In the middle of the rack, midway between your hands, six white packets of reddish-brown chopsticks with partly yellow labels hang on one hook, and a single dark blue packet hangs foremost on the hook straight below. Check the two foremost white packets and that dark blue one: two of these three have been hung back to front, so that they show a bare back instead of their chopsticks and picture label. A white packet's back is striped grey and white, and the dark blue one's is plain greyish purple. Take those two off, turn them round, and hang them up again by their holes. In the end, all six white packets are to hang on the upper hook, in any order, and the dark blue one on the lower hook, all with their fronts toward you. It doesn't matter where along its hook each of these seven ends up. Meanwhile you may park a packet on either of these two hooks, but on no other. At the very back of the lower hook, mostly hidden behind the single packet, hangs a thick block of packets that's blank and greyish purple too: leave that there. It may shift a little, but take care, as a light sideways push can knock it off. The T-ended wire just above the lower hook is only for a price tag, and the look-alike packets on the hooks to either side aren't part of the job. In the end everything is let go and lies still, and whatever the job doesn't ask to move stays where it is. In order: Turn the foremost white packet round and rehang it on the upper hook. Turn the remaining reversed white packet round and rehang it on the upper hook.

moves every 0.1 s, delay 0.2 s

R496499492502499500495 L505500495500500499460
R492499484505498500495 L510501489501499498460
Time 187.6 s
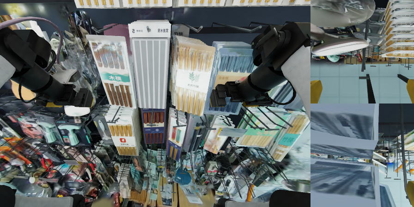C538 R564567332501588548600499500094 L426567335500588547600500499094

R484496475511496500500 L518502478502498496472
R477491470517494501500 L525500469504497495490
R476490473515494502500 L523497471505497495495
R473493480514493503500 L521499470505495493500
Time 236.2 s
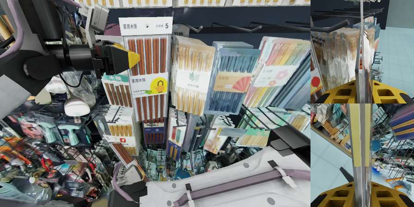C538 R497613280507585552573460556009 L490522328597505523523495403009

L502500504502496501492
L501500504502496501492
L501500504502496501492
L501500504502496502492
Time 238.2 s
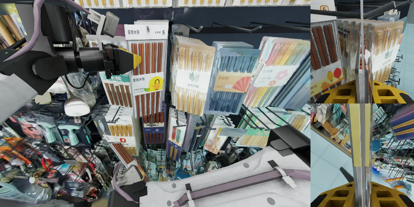C538 R497613280507585552573460556009 L489526337591510540540496408009

L502501505
L502501505
L502501505
L502501504
L502500502
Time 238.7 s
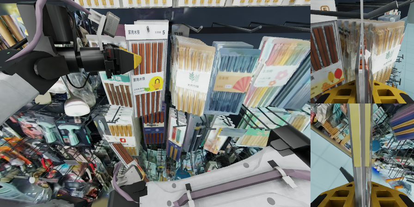C538 R497613280507585552573460556009 L489526338591510540540497408009

L501500501
hold
hold
hold
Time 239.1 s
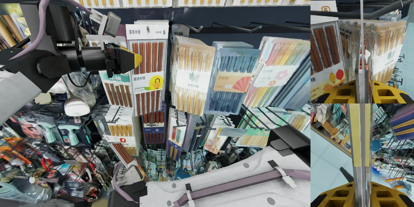C538 R497613280507585552573460556009 L489526339591510539540498408009

L501500499500500500518
L501500499500500500518
L501500499500500500514
hold
L500499498
L500499498
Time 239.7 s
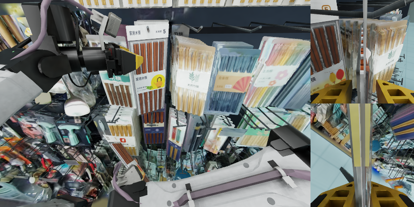C538 R497613280507585552573460556009 L489526339591511539540498408025

L495498496
L491498494
L481496489
L473493482
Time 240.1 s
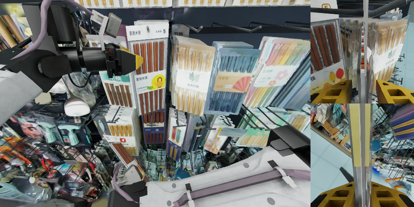C538 R497613280507585552573460556009 L489527339591511540540497409025

L478492477501500499519
L487492473501500498519
L489498471496495498509
L485507471489490498500
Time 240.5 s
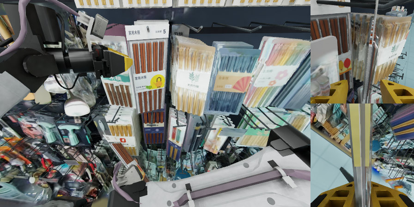C538 R497613280507585552573460556009 L481527337589512543544495410039

L481516477485486497500
L479519484484483497500
L479524491482481497500
L479526495481481496500
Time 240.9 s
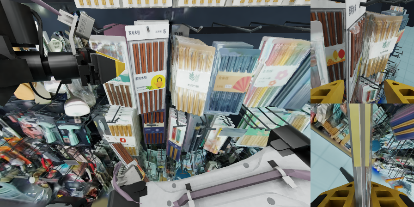C538 R497613280507585552573460556009 L476528327584516551553485417044

L479528498481480496500
L479529498481480496500
L480529498481480496500
L481529499481480496500
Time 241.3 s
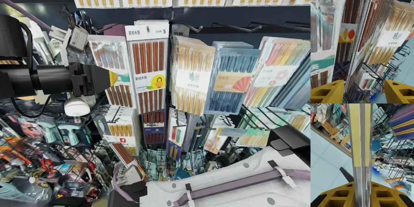C538 R497613280507585552573460556009 L471535324576525560565471430044

L483529498481480497500
L484530497481480497500
L486531495481480497500
L488531493481480497500
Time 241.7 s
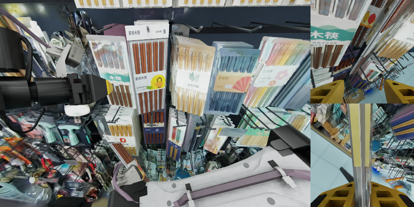C538 R497613280507585552573460556009 L465544323562538569577456454044

L489531491481480497500
L488532491481479497500
L488532490481478498500
L488532489481477498500
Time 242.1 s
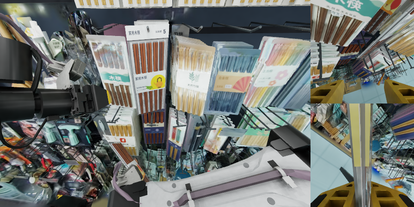C538 R497613280507585552573460556009 L463552319553549569582450473044

L489532487482476499500
L489532487482475499500
L490533488483474500500
L491533489484472500500
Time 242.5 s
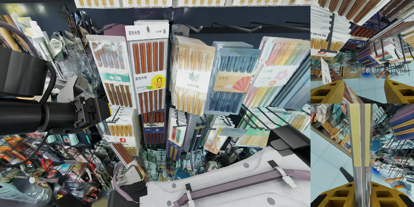C538 R497613280507585552573460556009 L462563311541565564585447499044

L496536489485471501500
L500537491487470501500
L499527497492474501500
L499521499496476500500
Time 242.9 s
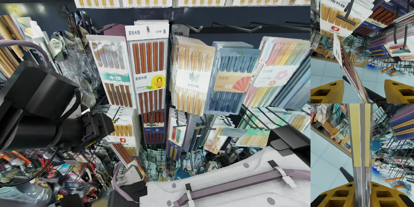C538 R497613280507585552573460556009 L463572305529577557585452521044

L500519497498480500500
L501520495498483501500
L501518496498484501500
L501515497499486500500
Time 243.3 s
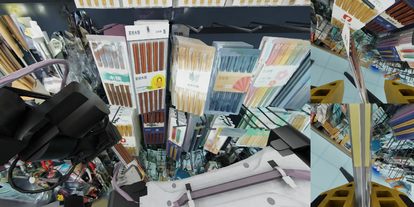C538 R497613280507585552573460556009 L465579303518582555581456538044

L499511499500489500500
L498511499500492501500
L498511498500493502500
L499512497500494502500
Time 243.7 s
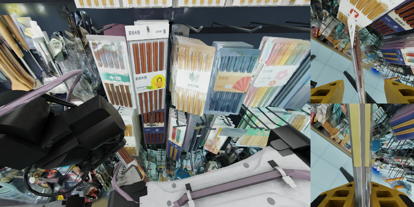C538 R497613280507585552573460556009 L466582301512584554577458548044

L499512497500494502500
L499512497500494502500
L498510499500495502500
L497507500501496502500
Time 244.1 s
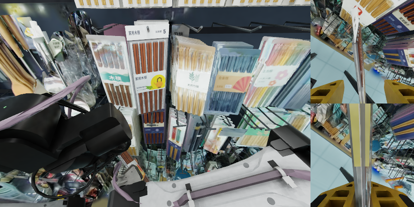C538 R497613280507585552573460556009 L467584300509585553576460551044

L496506501501497502500
L496505501501498502500
L496505501
L496505501
